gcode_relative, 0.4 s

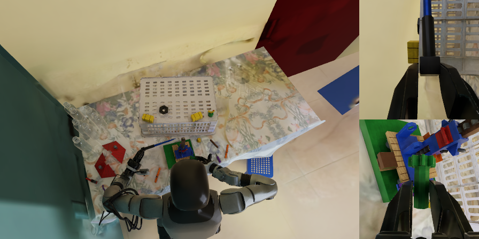R 228 -60 114, 58 62 -53, 76 -19 62, 14. L 281 212 138, 84 -53 12, 13 -2 -99, 20. Camera -43 47 1163, 43 -3 -90, -6 -100 0

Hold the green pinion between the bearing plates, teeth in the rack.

T1 G91 G1 X-0.7 Y4.8 Z-2.5 A-2.0 B-1.3 C2.4 S0.0
T2 G91 G1 X-13.7 Y4.4 Z-13.3 A0.7 B0.8 C-1.0 S0.0
